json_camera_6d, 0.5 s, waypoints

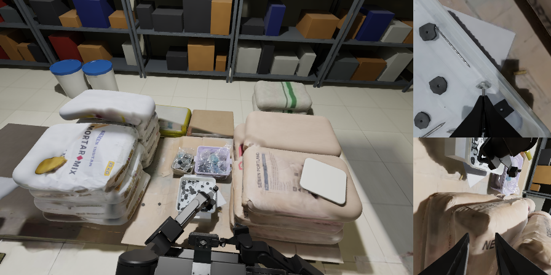R 150 444 978, -12 -15 98, -10 -98 -16, 31. L 19 416 1257, 24 43 87, 73 51 -45, 2. Camera 1218, 3 -68 -73
{"right": {"position": [0.150, 0.444, 0.978], "rotation": [-0.988, 0.112, -0.102, -0.095, -0.983, -0.160], "gripper": 0.031}, "left": {"position": [0.019, 0.416, 1.257], "rotation": [0.639, -0.745, 0.190, 0.731, 0.512, -0.452], "gripper": 0.002}}

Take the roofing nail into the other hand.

{"right": {"position": [0.119, 0.428, 1.008], "rotation": [-0.953, 0.251, -0.168, -0.182, -0.921, -0.345], "gripper": 0.030}, "left": {"position": [0.019, 0.392, 1.255], "rotation": [0.640, -0.745, 0.189, 0.729, 0.512, -0.454], "gripper": 0.000}}
